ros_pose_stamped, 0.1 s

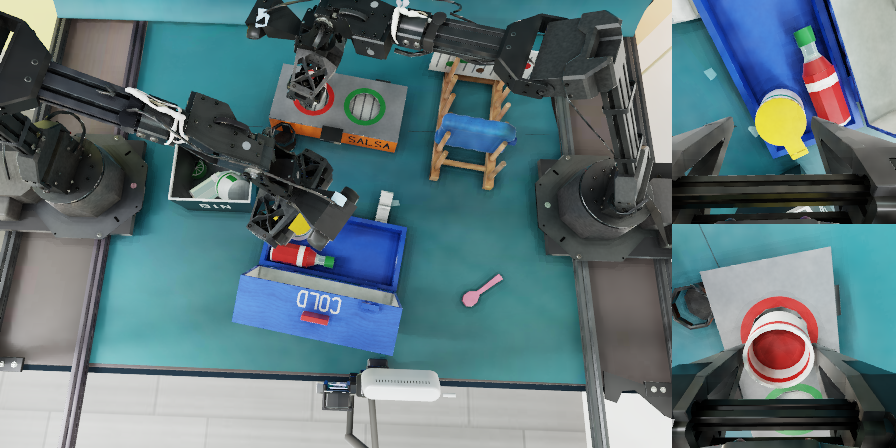R 191 61 93, 7 18 -98, 94 -34 0, 54. L -64 58 106, -8 -24 -97, -84 54 -6, 64. Camera -277 6 836, 27 0 -96, 4 -100 1
right_pose: {position: {x: 0.1907, y: 0.0608, z: 0.0934}, orientation: {x: -0.814, y: -0.573, z: -0.079, w: 0.053}}
right_gripper: {position: 0.0535}
left_pose: {position: {x: -0.0639, y: 0.0585, z: 0.1058}, orientation: {x: 0.471, y: -0.873, z: 0.086, w: 0.092}}
left_gripper: {position: 0.0638}

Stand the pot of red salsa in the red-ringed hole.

right_pose: {position: {x: 0.1897, y: 0.0592, z: 0.0767}, orientation: {x: -0.815, y: -0.573, z: -0.068, w: 0.045}}
right_gripper: {position: 0.0376}
left_pose: {position: {x: -0.0629, y: 0.0613, z: 0.1033}, orientation: {x: 0.472, y: -0.873, z: 0.081, w: 0.089}}
left_gripper: {position: 0.0645}
